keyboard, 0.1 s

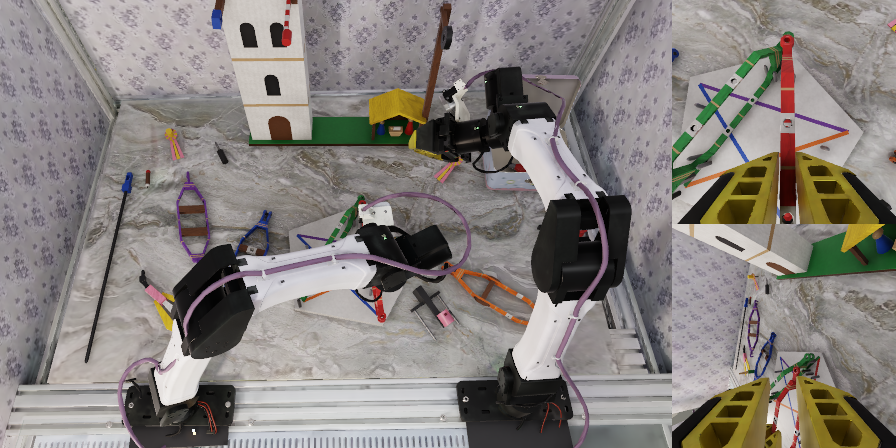R 141 753 589, -81 53 24, 58 78 23, 18. L 53 845 410, -8 80 60, 99 0 13, 10. Camera 953, -2 87 49, 100 2 0

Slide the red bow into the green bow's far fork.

R> x1 L> f2 x10
